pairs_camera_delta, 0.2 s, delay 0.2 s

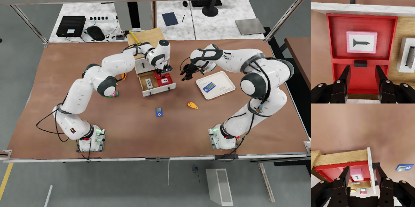R 223 -222 1233, -49 42 76, 12 90 -42, 54. L 62 -253 1280, 1 41 91, -95 30 -12, 46. Camera 1192, -2 -41 -91

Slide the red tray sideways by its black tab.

R: position x=+41 y=+9 z=-9 rotation rx=+0.5 ry=+1.3 rz=+1.7 grip=+1 | L: position x=+5 y=+7 z=+20 rotation rx=-0.3 ry=+1.0 rz=+1.8 grip=-1
